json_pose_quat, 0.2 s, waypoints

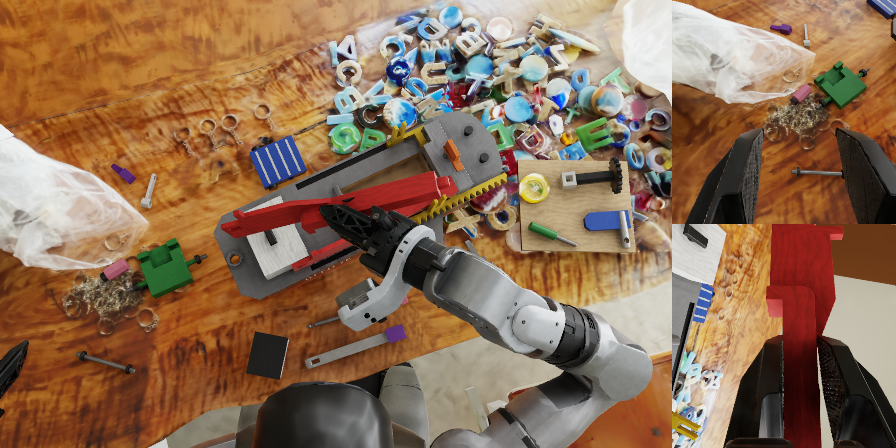R 266 7 240, 48 79 -39, 14 37 92, 17. L 124 354 205, 72 -13 -68, -20 -98 -2, 39. Camera 117 -2 846, 23 1 -97, 4 -100 0
{"right": {"position": [0.266, 0.007, 0.240], "rotation": [0.169, 0.195, 0.810, 0.526], "gripper": 0.017}, "left": {"position": [0.124, 0.354, 0.205], "rotation": [0.031, 0.912, -0.096, 0.399], "gripper": 0.039}}

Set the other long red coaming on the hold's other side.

{"right": {"position": [0.270, 0.002, 0.238], "rotation": [0.184, 0.201, 0.808, 0.522], "gripper": 0.000}}
